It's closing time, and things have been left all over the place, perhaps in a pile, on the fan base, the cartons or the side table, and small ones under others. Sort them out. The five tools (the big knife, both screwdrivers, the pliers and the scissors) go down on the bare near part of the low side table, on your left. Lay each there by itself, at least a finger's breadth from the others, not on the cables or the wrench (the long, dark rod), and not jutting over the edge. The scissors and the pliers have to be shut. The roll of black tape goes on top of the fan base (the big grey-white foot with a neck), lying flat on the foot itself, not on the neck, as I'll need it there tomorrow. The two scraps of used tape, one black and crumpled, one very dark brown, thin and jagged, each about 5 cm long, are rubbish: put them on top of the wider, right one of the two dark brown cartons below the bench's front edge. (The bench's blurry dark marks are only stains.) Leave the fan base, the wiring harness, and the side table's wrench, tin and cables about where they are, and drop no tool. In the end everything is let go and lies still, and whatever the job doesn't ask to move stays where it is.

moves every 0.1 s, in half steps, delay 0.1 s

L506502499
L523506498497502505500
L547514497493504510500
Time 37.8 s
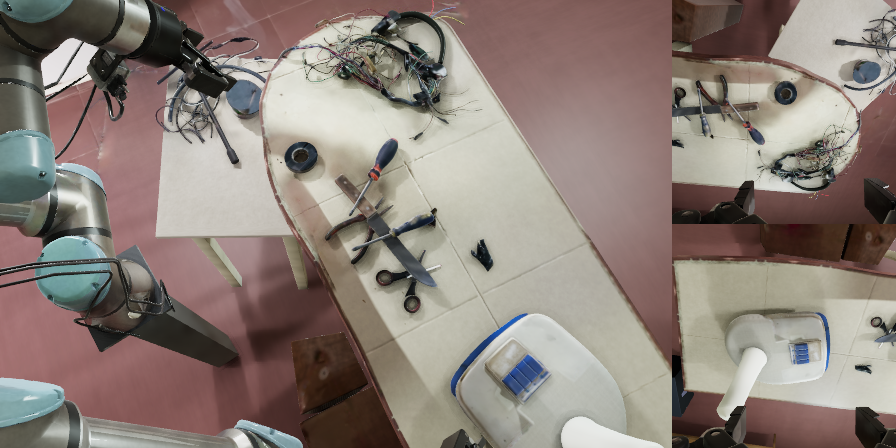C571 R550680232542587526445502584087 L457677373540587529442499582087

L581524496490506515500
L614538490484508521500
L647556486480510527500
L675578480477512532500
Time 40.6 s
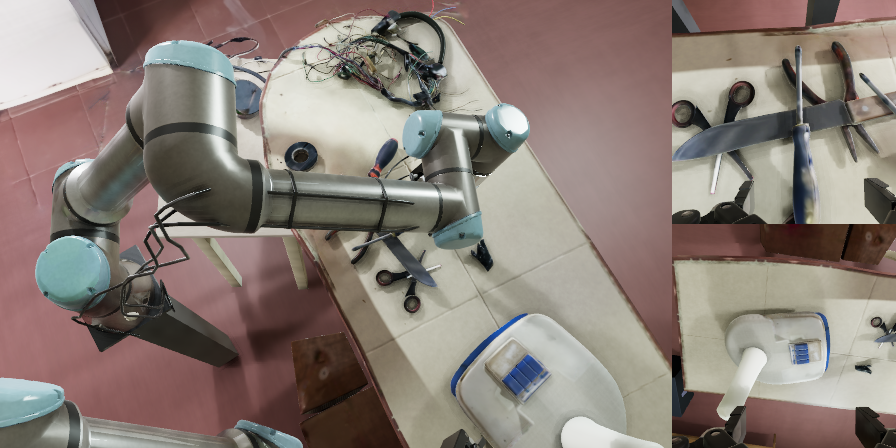C571 R550680232542587526445502584087 L543772345468593484456500590087

hold
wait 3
L498504499502502501462
L496510499502502501462
L491522496502502501462
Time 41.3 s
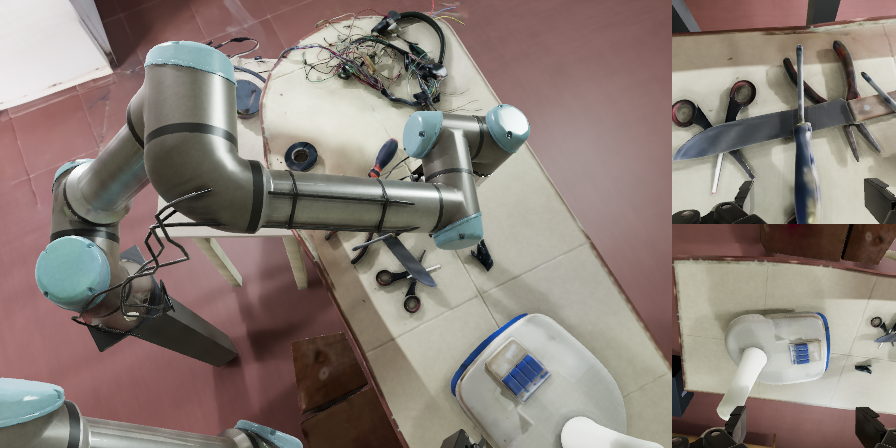C571 R550680232542587526445502584087 L543772345468593484456500590087

L488532497
L484540495500502500472
L483544494500500500488
L483544494
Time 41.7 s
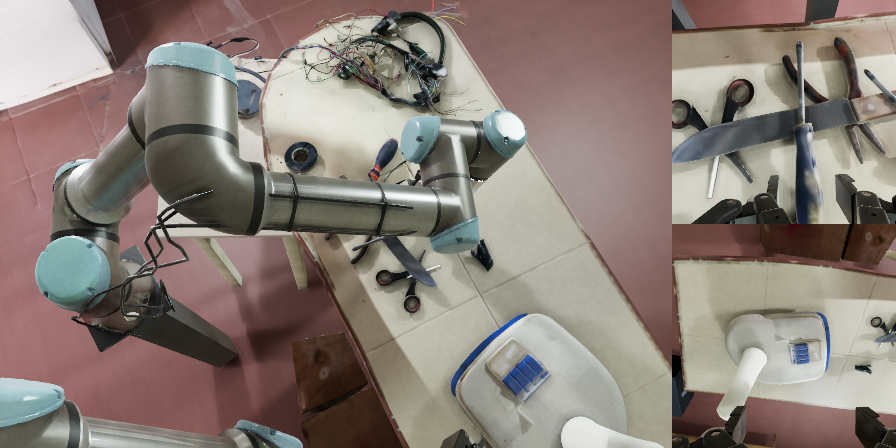C571 R550680232542587526445502584087 L542776344468593485457500590049

L484538495
L486532496
L491522496
L494514498
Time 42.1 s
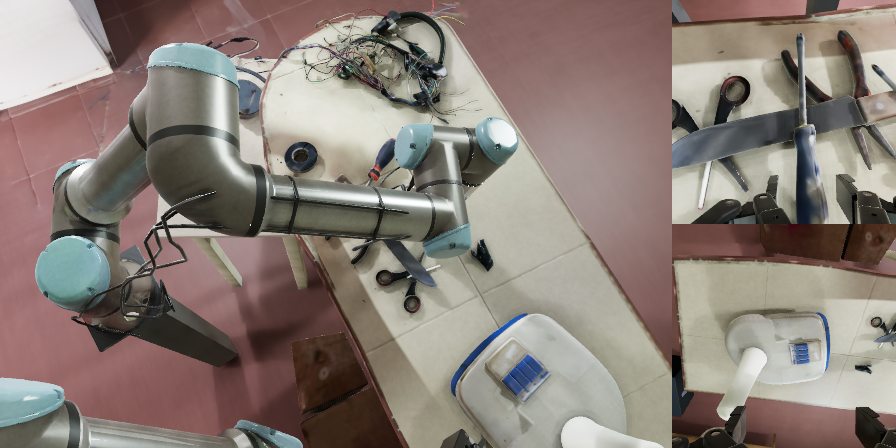C571 R550680232542587526445502584087 L541780344468593484457500590050

L496508499500500500460
L496506499500500500460
L497504501500500500460
hold
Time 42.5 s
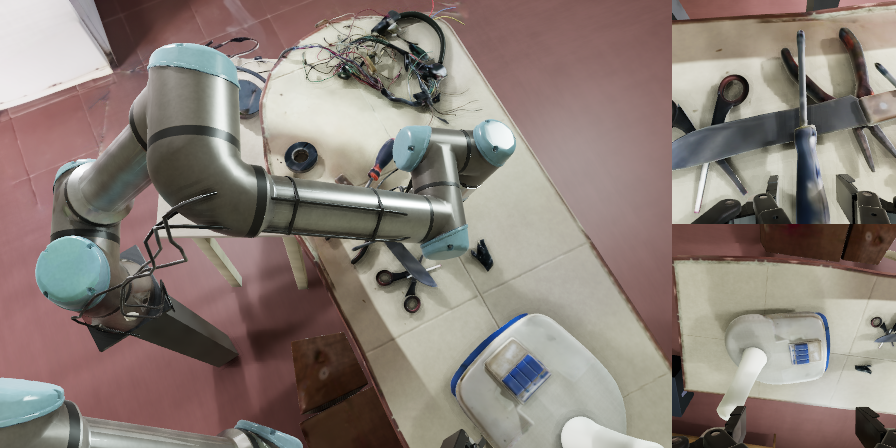C571 R550680232542587526445502584087 L540781344468593484457500590040

L498502499500500500460
L500500500500500500475
L500500500500500500476
L500500500500500500476
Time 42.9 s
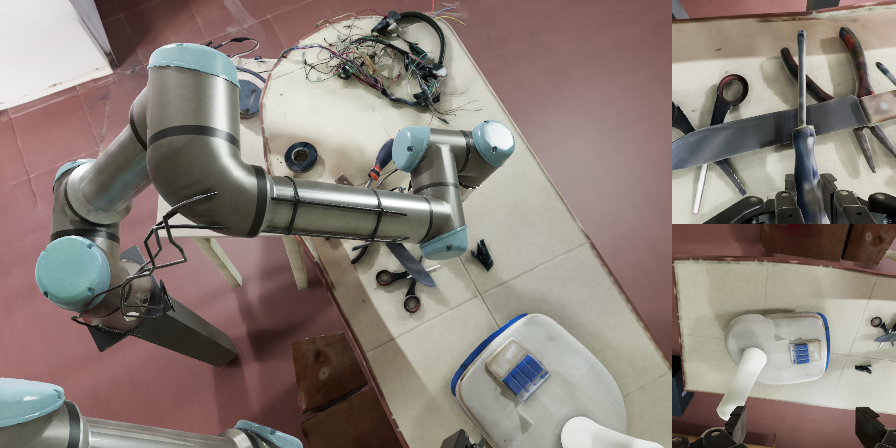C571 R550680232542587526445502584087 L540782344468593484457500590024

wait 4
L500486500
L502474501
L503464502
L508452503
L508448503
L508446503
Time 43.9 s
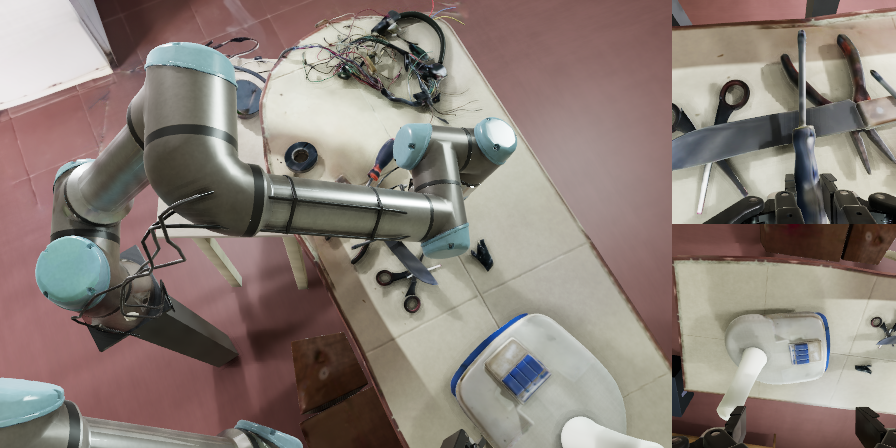C571 R550680232542587526445502584087 L540778344467593484457500590024

L508446503
L507448504
L507460504
L505472503
